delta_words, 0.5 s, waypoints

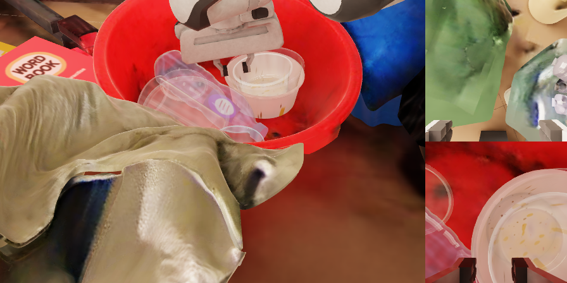R 49 665 942, 16 98 -9, 99 -15 9, 31. L -397 317 -293, -2 100 4, 51 -3 86, 77. Camera 781, 0 68 74, 100 -1 0

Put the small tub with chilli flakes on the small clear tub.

R right 2 up 13 away 12 tipaway 2 ccw 1 tipright 1 close 1 L right 0 open 1
